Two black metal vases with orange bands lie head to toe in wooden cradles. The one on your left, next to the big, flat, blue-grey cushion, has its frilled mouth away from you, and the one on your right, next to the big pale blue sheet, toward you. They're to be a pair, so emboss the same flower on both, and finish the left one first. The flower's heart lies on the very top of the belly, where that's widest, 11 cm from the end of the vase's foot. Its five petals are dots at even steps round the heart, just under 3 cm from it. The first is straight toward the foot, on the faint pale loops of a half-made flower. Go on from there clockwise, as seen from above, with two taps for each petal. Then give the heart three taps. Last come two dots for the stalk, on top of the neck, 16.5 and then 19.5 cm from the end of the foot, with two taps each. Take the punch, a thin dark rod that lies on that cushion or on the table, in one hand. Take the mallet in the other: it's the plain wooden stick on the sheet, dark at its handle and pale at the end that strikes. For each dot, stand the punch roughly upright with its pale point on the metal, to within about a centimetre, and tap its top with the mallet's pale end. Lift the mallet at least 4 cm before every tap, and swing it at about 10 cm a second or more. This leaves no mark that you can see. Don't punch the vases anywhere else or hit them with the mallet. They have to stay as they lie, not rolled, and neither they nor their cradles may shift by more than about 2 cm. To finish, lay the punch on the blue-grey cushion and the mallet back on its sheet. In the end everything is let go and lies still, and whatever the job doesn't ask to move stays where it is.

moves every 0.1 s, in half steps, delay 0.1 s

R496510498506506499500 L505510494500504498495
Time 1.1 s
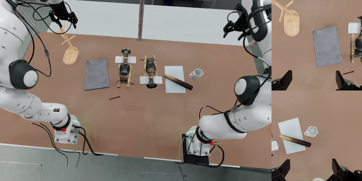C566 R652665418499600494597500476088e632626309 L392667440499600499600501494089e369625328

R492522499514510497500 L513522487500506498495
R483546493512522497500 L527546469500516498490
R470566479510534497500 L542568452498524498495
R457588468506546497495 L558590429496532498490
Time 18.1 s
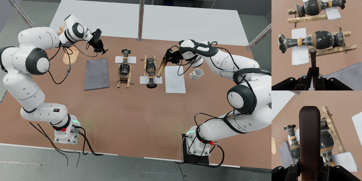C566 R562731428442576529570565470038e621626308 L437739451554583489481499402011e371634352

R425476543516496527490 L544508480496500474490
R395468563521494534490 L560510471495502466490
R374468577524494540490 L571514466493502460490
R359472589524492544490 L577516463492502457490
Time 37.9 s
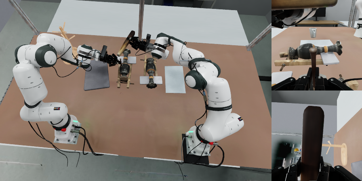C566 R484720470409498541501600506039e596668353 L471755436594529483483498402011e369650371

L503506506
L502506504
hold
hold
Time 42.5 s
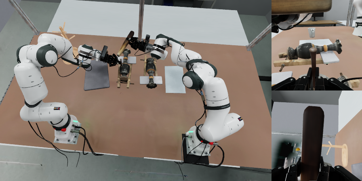C566 R482723472409495541498600508039e594675356 L471756436594528481481500402011e369652373

R504670482
R503584490
R504476498
R505386506508504499490 L502480504
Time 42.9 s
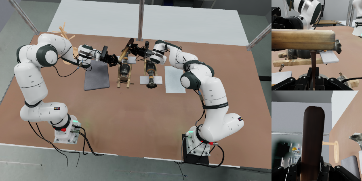C566 R483740470408498540499600504039e594679357 L471757436594528481480499402011e369652373

R504342502508504495490 L502464504
R506372497504502496490 L503450508
R507422491 L501442510
R514476501 L506458526
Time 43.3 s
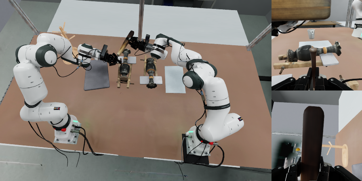C566 R482721473409495541498600508039e595674355 L471752436594528481480500402011e369650372

R519510512497500494490 L509480539
R520524522 L512514545
R521524532 L514540545
R513520529 L513554537
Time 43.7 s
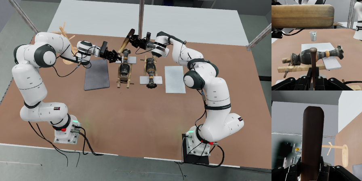C566 R484719474409497540500600508039e596672355 L472747440594527482481500402011e369649370

R506516522 L511560529
R499510512 L508552525
R499504506 L506540522
R498500504 L504528520
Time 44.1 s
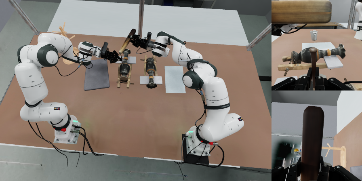C566 R486722477409497541500600507039e596675356 L473751442595526481481498402011e370653373

L504524518
L503522516
L503520514
R498504500 L503516510
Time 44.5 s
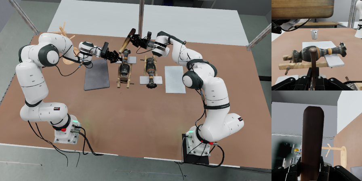C566 R486721478409497541500600508039e595675356 L473753443594528481481499402011e370654374

R498504500 L503510506
L500504502
hold
L498496498
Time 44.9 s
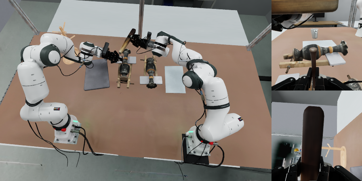C566 R486722478409497541500600507039e595676357 L474755444594528481481499402011e370656376

L498496498
L498496498
L498496496
L498496496
L498496496
L498496496
L498496496
L498496496
L498496496
L498496496
L498498496
L498498496
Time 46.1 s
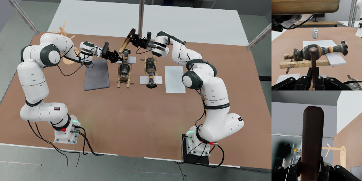C566 R485722478409498541501600507039e595676356 L474755444594528481481500402011e370656376

L498500496
L498500496
L497502494
L500504496
L500508496
L502510498
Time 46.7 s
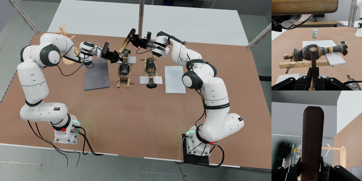C566 R485722478409498541501600507039e595676356 L474755444594528481481499402011e370656376

L502514500
L504516502
L504518504
L505520506
